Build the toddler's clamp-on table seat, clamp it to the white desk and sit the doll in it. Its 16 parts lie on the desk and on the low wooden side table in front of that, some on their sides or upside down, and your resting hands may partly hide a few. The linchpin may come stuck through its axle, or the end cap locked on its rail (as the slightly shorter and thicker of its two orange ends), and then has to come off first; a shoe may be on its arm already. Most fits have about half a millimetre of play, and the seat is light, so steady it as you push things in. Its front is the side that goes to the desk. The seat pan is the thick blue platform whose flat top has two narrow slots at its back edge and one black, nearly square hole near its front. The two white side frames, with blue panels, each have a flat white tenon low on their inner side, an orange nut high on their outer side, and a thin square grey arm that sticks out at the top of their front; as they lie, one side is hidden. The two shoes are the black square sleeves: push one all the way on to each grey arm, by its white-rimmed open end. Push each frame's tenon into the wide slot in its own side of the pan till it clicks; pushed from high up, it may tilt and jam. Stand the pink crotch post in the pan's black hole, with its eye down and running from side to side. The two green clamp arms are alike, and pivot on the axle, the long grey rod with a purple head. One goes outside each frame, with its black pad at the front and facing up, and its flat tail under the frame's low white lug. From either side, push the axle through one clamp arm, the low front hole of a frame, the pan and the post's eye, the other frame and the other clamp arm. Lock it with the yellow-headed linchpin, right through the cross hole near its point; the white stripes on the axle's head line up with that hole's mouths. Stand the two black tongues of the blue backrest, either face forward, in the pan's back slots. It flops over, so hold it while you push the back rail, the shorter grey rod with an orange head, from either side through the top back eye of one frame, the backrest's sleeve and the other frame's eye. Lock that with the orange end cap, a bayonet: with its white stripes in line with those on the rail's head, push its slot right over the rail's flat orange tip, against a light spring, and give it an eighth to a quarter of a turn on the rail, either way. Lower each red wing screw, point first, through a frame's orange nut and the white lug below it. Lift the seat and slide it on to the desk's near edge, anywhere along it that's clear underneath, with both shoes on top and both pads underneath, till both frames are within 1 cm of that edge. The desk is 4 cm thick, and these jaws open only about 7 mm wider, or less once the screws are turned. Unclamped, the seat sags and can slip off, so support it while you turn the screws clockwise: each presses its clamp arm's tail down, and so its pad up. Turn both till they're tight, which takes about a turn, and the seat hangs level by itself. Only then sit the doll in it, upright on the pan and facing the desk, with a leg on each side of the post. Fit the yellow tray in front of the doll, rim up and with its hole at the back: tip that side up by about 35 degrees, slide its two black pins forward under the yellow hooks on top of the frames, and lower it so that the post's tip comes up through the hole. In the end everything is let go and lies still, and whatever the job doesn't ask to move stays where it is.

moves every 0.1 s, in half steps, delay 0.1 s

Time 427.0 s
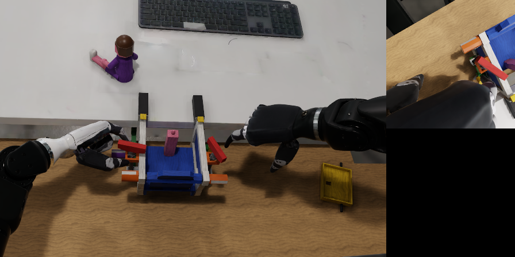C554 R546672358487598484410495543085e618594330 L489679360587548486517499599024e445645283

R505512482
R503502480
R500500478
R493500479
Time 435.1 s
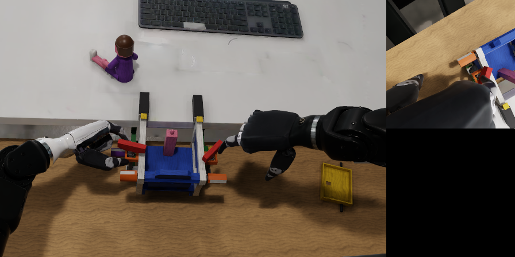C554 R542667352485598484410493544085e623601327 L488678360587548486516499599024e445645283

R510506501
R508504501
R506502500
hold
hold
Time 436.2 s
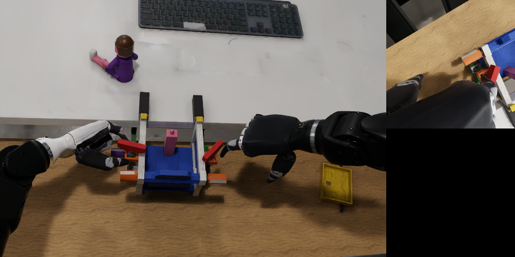C554 R543672352487598485410495544085e623604326 L488678360587548486516499599024e445645283

R488524493e495534492
R483508491e494528494
R476500492
R478500496
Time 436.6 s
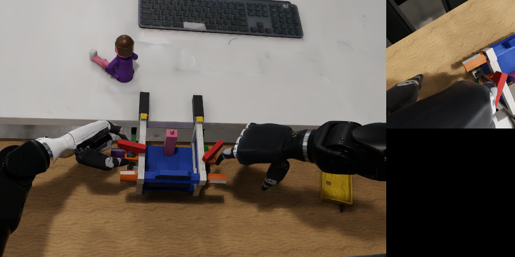C554 R542676351487598484410495543085e621609325 L488678360587548486516499599024e445645283

R478498500
R480498505
R484498505
R486496505e494516496
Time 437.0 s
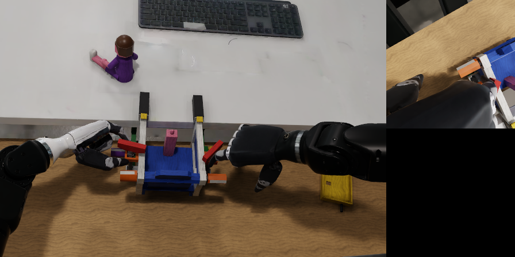C554 R539676350487598483410495542085e619610326 L488678360587548486516499599024e445645283

R487496509e494518496
R485498509
R485500511
R487498509
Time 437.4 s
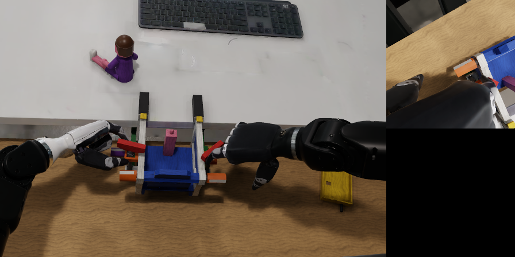C554 R537676351487598483409496542085e618612326 L488678360587548486516499599024e445645283

R489496507
R492496505
R492498505
R492498505
R494498504
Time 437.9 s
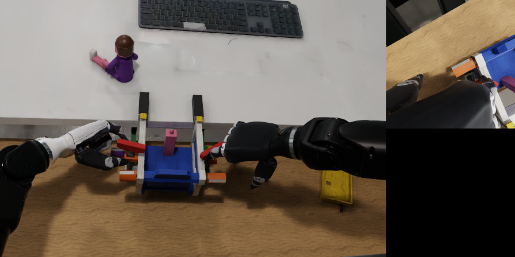C554 R537676352487598483409496542085e617612326 L488678360587548486516499599024e445645283

R494498504
R494498504
R496498504
R496498504
R496498504
R496498504
R496496504
R496498504
R496498504
R496498502
R491496507
R489496513
R489498515
R491496517
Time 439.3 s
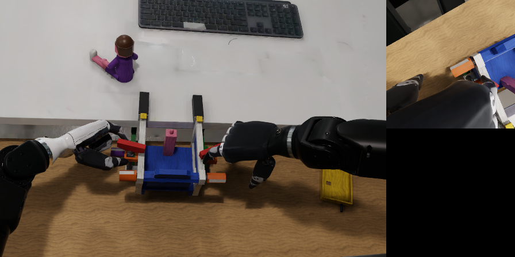C554 R536677352487598482409496542085e616612326 L488678360587548486516499599024e445645283

R493494516
R493494514e498510498
R493494514e498510496
R493494514502504504500
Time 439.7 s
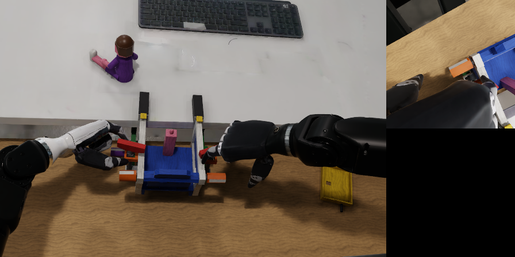C554 R536677352488597481409497541085e616613326 L488678360587548486516499599024e445645283

R495494514
R495494514504502504500
R495494514504502504500
R495494514504504504500
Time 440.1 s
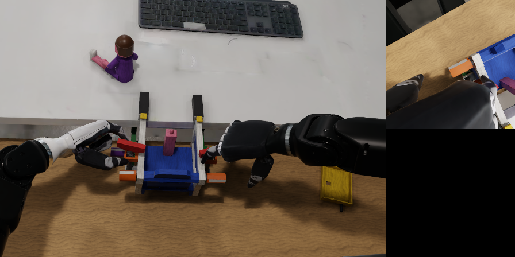C554 R536677352488597481409497541085e616613326 L488678360587548486516499599024e445645283

R495494514504504502500
R495492514504504502500
R495494514504504502500
R495494514504504502500
R495494514504504502500
R502492502504504504500 L500498502500498498490
R509492491504504504500 L500496502
R517486485 L500496502500496498490
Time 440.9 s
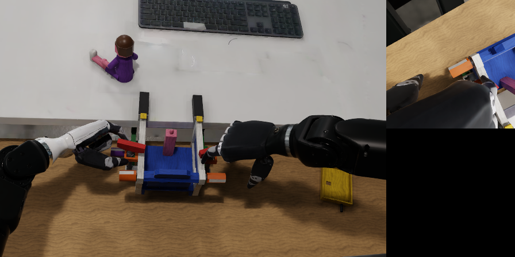C554 R536677352487597482410496543085e617614325 L488678360587548486516499599024e445645283

R527482488 L500496502502494500490
R519488493 L498496502
R510484497e515508491 L498498502
R504480498e511510491 L496498502
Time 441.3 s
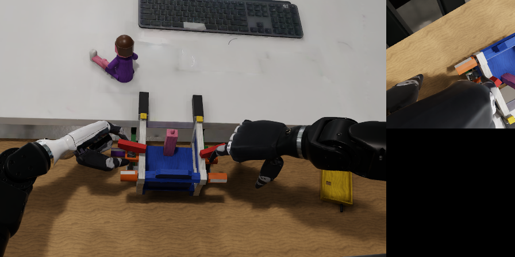C554 R539674351486598484410494544085e621613324 L489678360587547488514499599024e444646282

R500482496 L496498502
R502486496
R502484496
R502482496 L498500502500498500490
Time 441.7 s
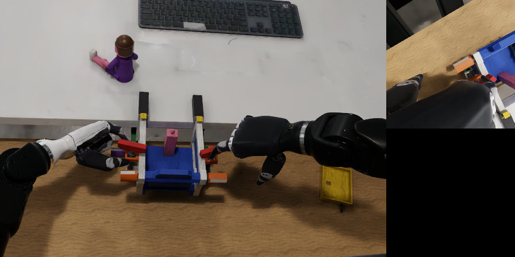C554 R539671351485598484410494544085e621613323 L489678360587547488514499599024e444646281

R502482498e506506494 L498498502
R502486498e505512492
R500494496
R503502492
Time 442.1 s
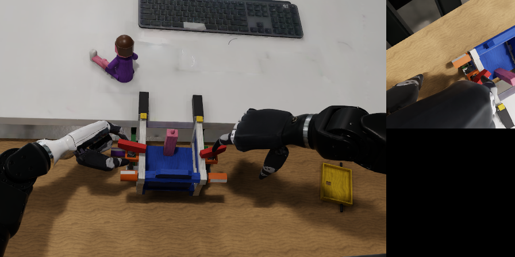C554 R539667352485598484411493545085e622614323 L489678360587547489514498599024e444646281

R502500494
R502500496
R502500496
hold
hold
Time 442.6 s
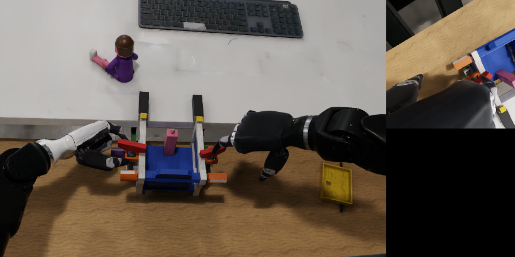C554 R539667351485598484411493544085e622614323 L489678360587547489514498599024e444646281

hold
hold
R487490489491502511460
R471478480482506523460
R469462482480508529472
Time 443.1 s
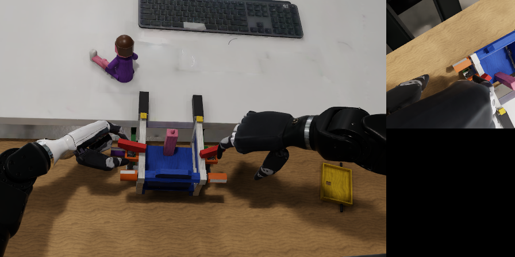C554 R538666350481596480411492545057e623615322 L489678360587547489514498599024e444646281

R471452486482510531489
R474444494482512531500e509528481
R482444499482516531500e510530479
R486452503480520529500
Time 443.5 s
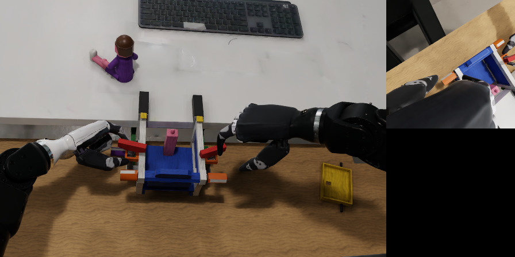C554 R532656348460586470418480553037e624619320 L488678360587547489514498599024e444646281

R488460505480520525500
R493474518480524521500
R494486522479526518500
R498506526479530515500
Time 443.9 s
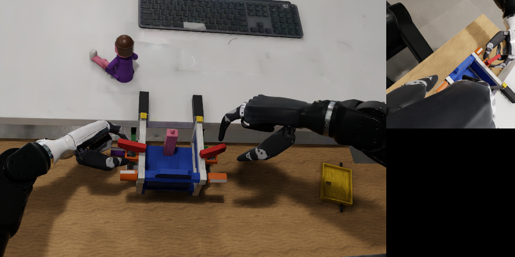C554 R531649349442574465430477567037e625623317 L488678360587547489513498599024e444646281

R500522532479530511500
R504542534477530506500
R503554536478532502500
R511568535482530495500e501424544
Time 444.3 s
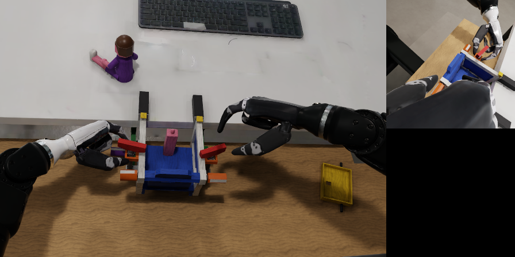C554 R530654354429562466447484583037e624626315 L488678360587547489513498599024e444646281

R523562542493524485500
R515546535493520491500
R507542521492516495500e483494511
R505540512494512494500e485492511
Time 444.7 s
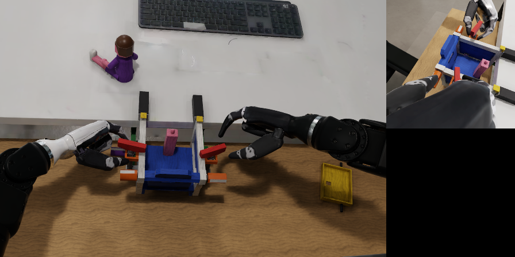C554 R533665360427562473461495592037e624618320 L488678360587547489513498599024e444646281

R505530512496508494500
R503520512498508498500
R501518510498508498500
R501518508496506498500e487482515
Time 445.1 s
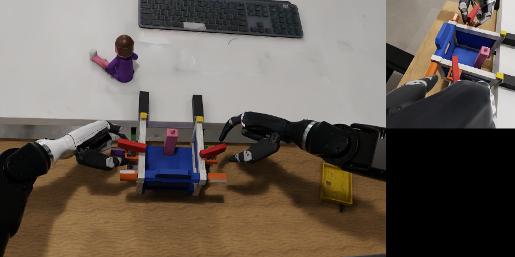C554 R534670362427564475466498594037e622618321 L488678360587547489513498599024e444646281

R502518506496506498500e487476517
R503514510500504496500
R501508512502504498500
R501512508500506498500
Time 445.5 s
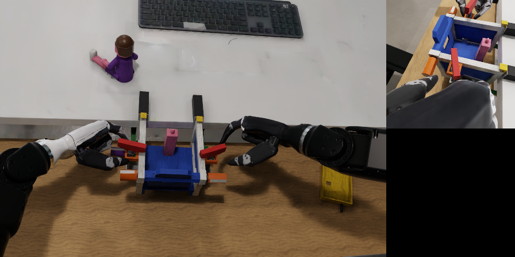C554 R535674362427564476470501595037e620616323 L488678360587547489513498599024e444646281

R500508504e489482511
R498502502e491480513
R500498506
R497494510
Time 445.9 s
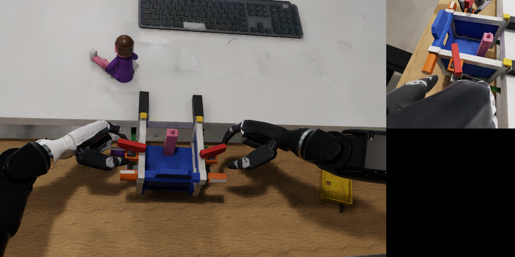C554 R535676362427565476471503596037e619615324 L488678360587547489513498599024e444646281

R500498506
R500498506
hold
hold
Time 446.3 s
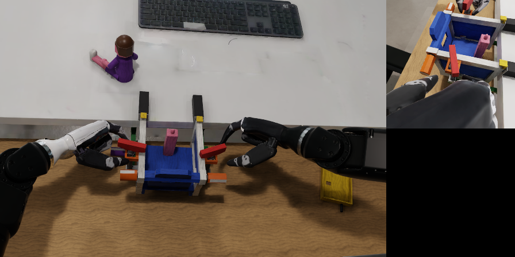C554 R535676363427565477472502596037e619614324 L488678360587547489513498599024e444646281

hold
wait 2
R490508497
R482514495
R478516492
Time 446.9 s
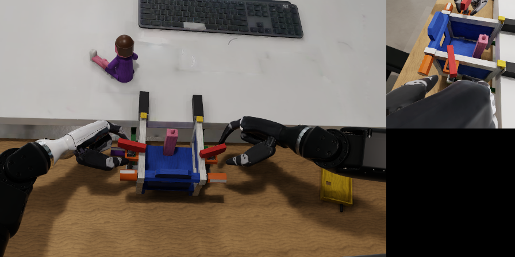C554 R534676363427565478472501596037e618615324 L488678360587547489513498599024e444646281

R484514493e477488512
R488516493e477482514
R490510497
R486504499
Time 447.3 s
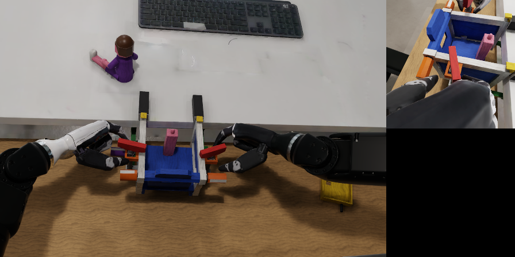C554 R531679362427565478472502596037e614614326 L488678360587547489513498599024e444646281

R488508497
R492510495500498502491e481484511
R494508498500500502491e481478513
R500502502502498496471
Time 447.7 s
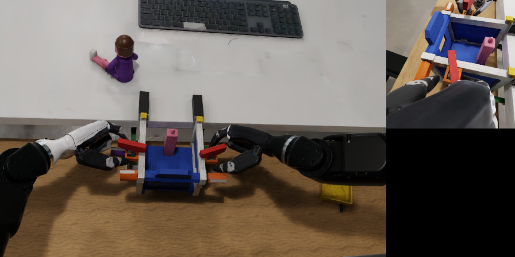C554 R529681361426563478473502596030e611613327 L488678360587547489513498599024e444646281

R498500498500498498475
R498500498500498500480
R500500498500498500480
R498500496500498500480
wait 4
L500500500500498500514
L500500500500498500509
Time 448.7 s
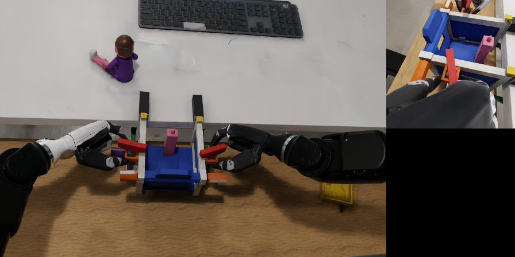C554 R529681362427564478473501596025e610612328 L489678360587547489513499599024e444646281

hold
hold
hold
hold
L498500500500500500509
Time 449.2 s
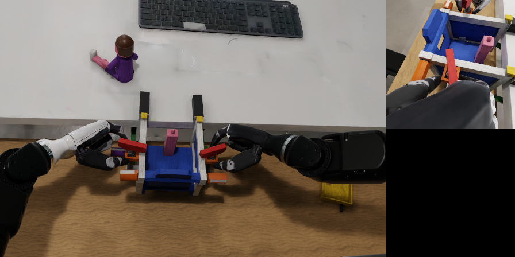C554 R529681362427564478472501596025e610612328 L489678360587547489513498599024e444646281

L496502498500500500509
L476490500500500500506
L458478503
L444456500505506512540
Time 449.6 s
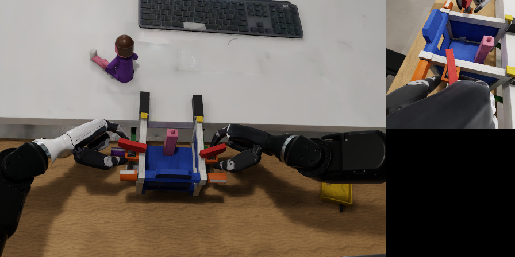C554 R529681362427564478472501596025e610612328 L486676361588547490512498599029e443645281

L442436498513510521540
L448422494518512527538
L457424489520512530523
L471430482518516531510
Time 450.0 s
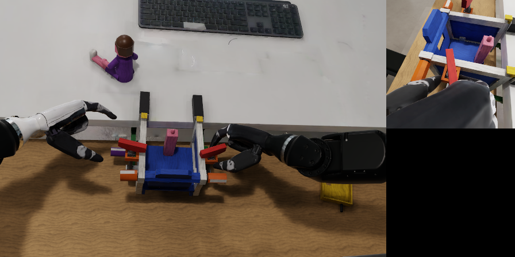C554 R529681362427564478472501596025e610612328 L477663360580559491518490598080e434637280

L480434478516516531500
L491440479516518531500
L500448478514518531500
L512458479514518531500
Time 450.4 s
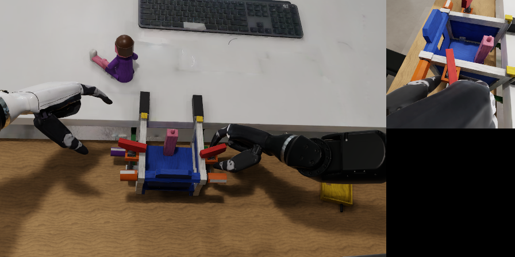C554 R529681362427564478472501596025e610612328 L474650357566575491532483593084e427629278

L518466479512520533500
L528480478510520533500
L531486482512520531500
L535502485510520531500
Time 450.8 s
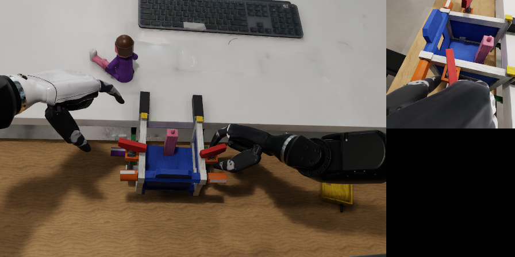C554 R529681362427564478472501596025e610612328 L479644353547588492547483587084e424623280

L535514489506520532500
L531530488504518534500
L527538490504514534500
L511548485500510534500
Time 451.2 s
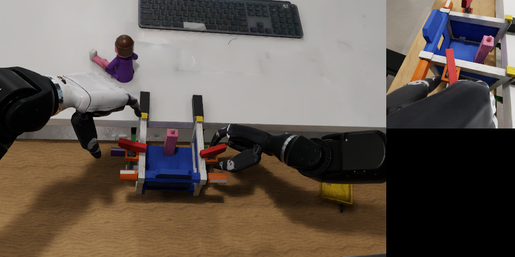C554 R529681362427564478472501596025e610612328 L484648351523597493560492580084e426622285

L499548484498508530500
L495538488496506522500
L491528487497502516500
L487524489497502514500
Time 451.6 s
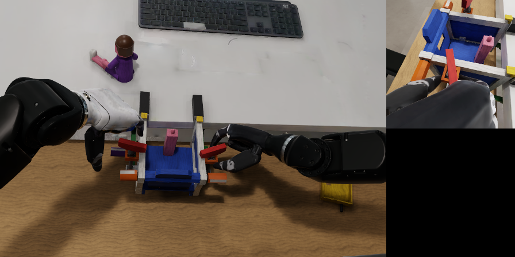C554 R529681362427564478472501596025e610612328 L485656349505600492564503577084e428622288

L485522487495500514500e492488499
L485520489495500512500e492484501
L484514493499500510500
L486512497499500510500
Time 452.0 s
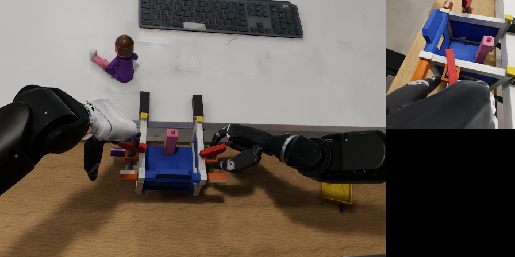C554 R529681362427564478472501596025e610612328 L483660347498599490564509576084e427621288

L488512493499500508500
L488514493499500508500
L488512493497498508500
L492510495496498506500e496490504
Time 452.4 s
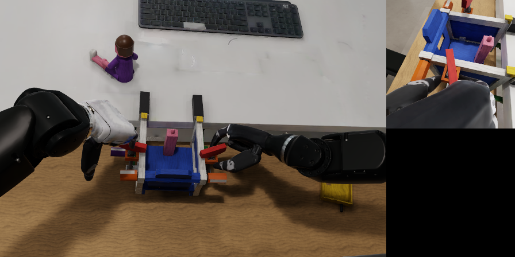C554 R529681362427564478472501596024e610612328 L481661347493599492564511576084e427621288

L494506496e496490504
L494502500
L496500502
hold
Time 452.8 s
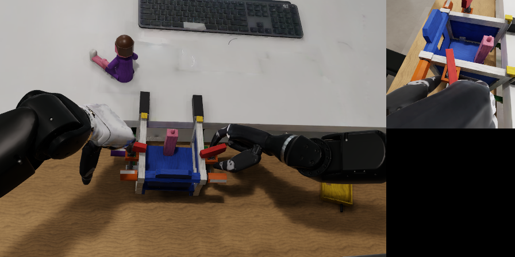C554 R529681362427564478472501596024e610612328 L481662346491599490564514576084e426620288

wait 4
L500516498
L502532498
L502540500
L504542496
L496524500
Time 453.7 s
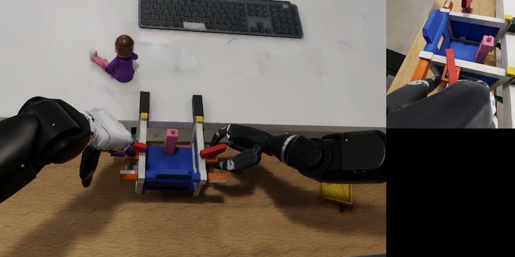C554 R529681362427564478472501596024e610612328 L480667346491599490563514577084e427622287

L488508503
L485502509
L485500513
L489502515
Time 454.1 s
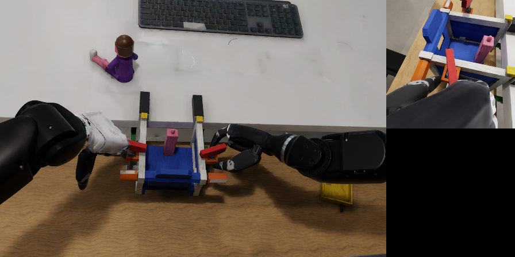C554 R529681362427564478472501596024e610612328 L478670347491599489563514576084e427622287

L493500518
L495500520
L496500522
L502500524e503486518
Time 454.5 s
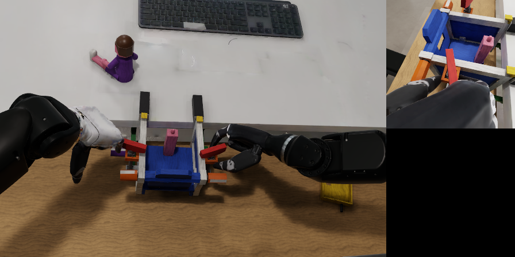C554 R529681362427564478472501596024e610612328 L475670350490599489562515577084e427621288

L506500525e505486520
L510498523
L517498521
L525500516
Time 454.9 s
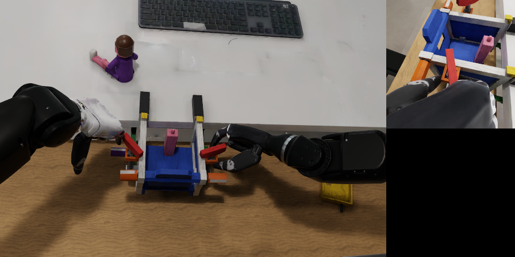C554 R529681362427565478472501596024e610612328 L476670355491599489562514577084e428620291

L525502514
L527502510
L528502504e509498517
L526502498e507498513
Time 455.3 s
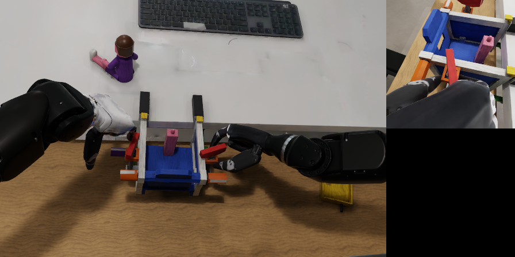C554 R529681362427565478472501596024e610612328 L480670357492599489563514577084e431621295

L527502494
L525502488
L521502482
L516502477
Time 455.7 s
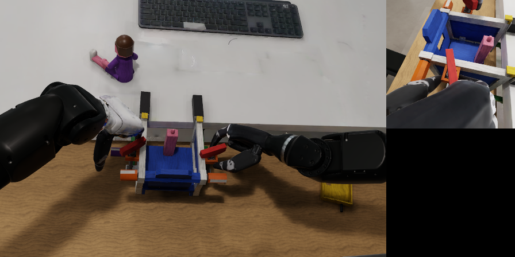C554 R530681362427565478472501596024e610612328 L484670356491599490562513577084e432621296

L512504475
L510504471
L510504467498506498500
L509506463496506498500
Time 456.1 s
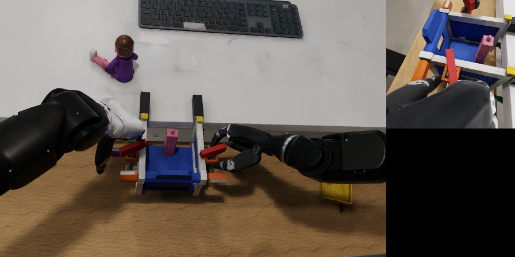C554 R530681362427565478472501596024e610612328 L484670355491599492561512579085e431622294

L509508459496506500500
L507510458496508500500
L505512456492508497500
R496500498 L503512458492508497500
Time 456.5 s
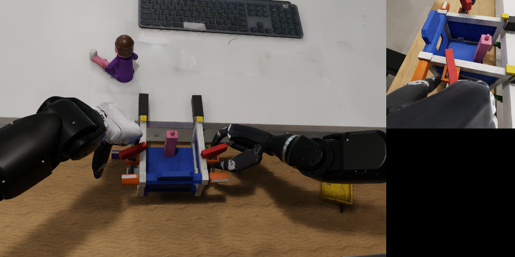C554 R530681362427565478472501596024e610611328 L483669353491599494560510579086e430622292

R496500498 L501512458492510499500
R494500496 L497514462490508499500
R494500496 L493516463490508499500
R494500498 L498516466490508499500
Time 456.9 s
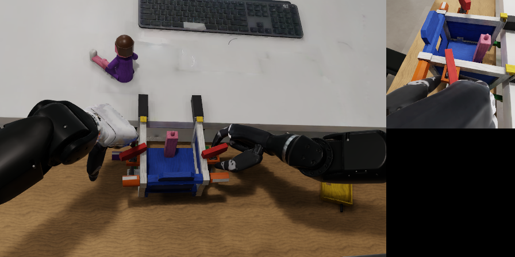C554 R530681362427565478473501596024e610611328 L482668351492600495561509579086e428621290

R494500498 L496516470490506501500
R494500498 L494516471490506501500
R494500498 L496516472492506501500
R494500498 L494516477492506501500
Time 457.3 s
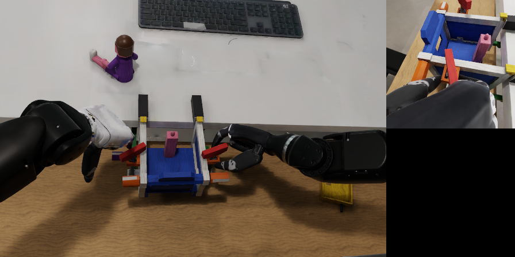C554 R530681362427565478472501596024e610611328 L480668350492600494561509579086e427620288

R494500496 L493514481492506499500
R494500496 L495512484494504500500
R494500498 L496506494
R496500498 L498502498
